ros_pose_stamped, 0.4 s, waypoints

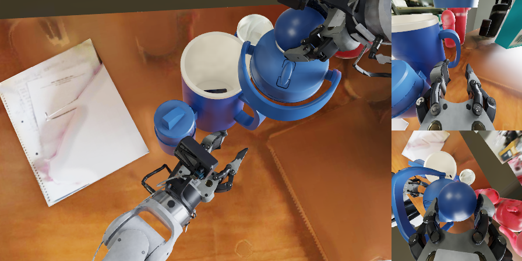R 577 -182 299, 33 52 -79, 85 -53 0, 85. L 453 -77 126, 69 -72 -7, -73 -69 0, 36. Camera 203 9 977, 32 -2 -95, -7 -100 0
right_pose: {position: {x: 0.5768, y: -0.1820, z: 0.2995}, orientation: {x: -0.827, y: -0.459, z: -0.285, w: 0.157}}
right_gripper: {position: 0.0846}
left_pose: {position: {x: 0.4534, y: -0.0775, z: 0.1257}, orientation: {x: 0.672, y: -0.287, z: 0.627, w: 0.271}}
left_gripper: {position: 0.0355}

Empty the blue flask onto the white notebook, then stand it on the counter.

right_pose: {position: {x: 0.5631, y: -0.2423, z: 0.3038}, orientation: {x: -0.848, y: -0.414, z: -0.299, w: 0.143}}
right_gripper: {position: 0.0441}
left_pose: {position: {x: 0.4533, y: -0.0775, z: 0.1257}, orientation: {x: 0.672, y: -0.287, z: 0.627, w: 0.271}}
left_gripper: {position: 0.0350}
